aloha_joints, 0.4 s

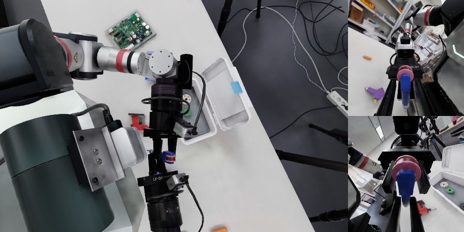R joints -22 -75 77 -133 -40 -23 -74, 121 -27 308, 23 97 -11, 75 -25 -62, 16. L joints -22 27 -22 -115 104 80 127, 150 -29 344, -43 -89 -15, -74 25 62, 37. Camera 182 -23 918, 6 14 -99, 91 -40 0
[-0.392, 0.475, -0.379, -2.015, 1.821, 1.391, 2.215, 0.42, -0.388, -1.310, 1.346, -2.320, -0.698, -0.403, -1.288, 0.18]

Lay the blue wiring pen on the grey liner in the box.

[-0.375, 0.480, -0.381, -2.012, 1.819, 1.395, 2.233, 0.37, -0.388, -1.310, 1.346, -2.320, -0.698, -0.403, -1.288, 0.00]
